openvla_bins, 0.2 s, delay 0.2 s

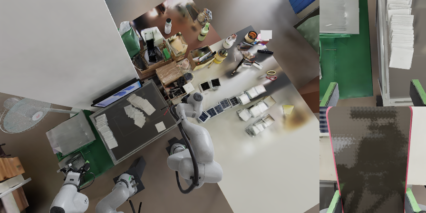R 243 0 1192, -6 19 98, 57 81 -12, 78. L -576 431 933, -23 -26 94, 86 -51 7, 91. Camera 1364, 0 -14 -99

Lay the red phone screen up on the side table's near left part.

134 137 140 128 130 129 107 128 128 128 128 128 128 255
